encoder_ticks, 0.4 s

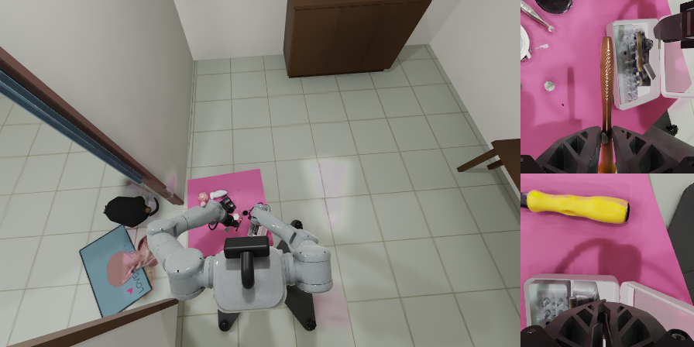R joints -72 -82 31 -60 101 22 -61, 273 -27 38, 0 0 -100, -30 -95 0, 1. L joints 46 -47 8 -75 -89 40 -8, 251 113 101, -21 -46 -87, -37 -78 50, 6. Camera 2 -47 1475, 40 0 -92, -4 -100 -2
1224,1118,2399,1363,3192,2295,1358,1,2574,1508,2138,1197,1032,2508,1963,6

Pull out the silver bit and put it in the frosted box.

1225,1113,2395,1378,3186,2293,1370,0,2574,1508,2138,1197,1032,2508,1963,0
